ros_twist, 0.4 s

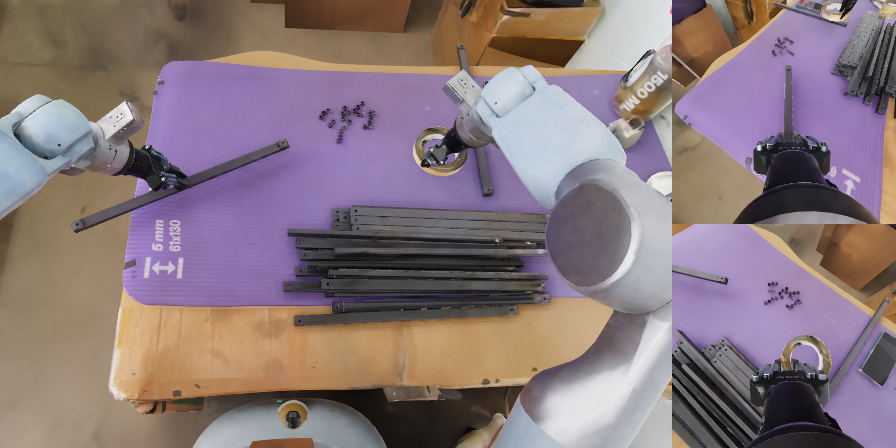R 637 -298 98, 23 14 -96, 65 -76 5, 23. L 598 211 65, 22 -40 -89, -88 -48 0, 22. Camera 161 -16 863, 39 -9 -91, -3 -100 9

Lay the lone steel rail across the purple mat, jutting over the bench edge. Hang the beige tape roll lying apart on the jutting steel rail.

right_twist: {linear: {x: 0.000, y: -0.001, z: 0.000}, angular: {x: 0.00, y: 0.00, z: 0.00}}
right_gripper: {position: 0.015}
left_twist: {linear: {x: 0.028, y: 0.014, z: -0.006}, angular: {x: 0.02, y: 0.02, z: -0.51}}
left_gripper: {position: 0.008}
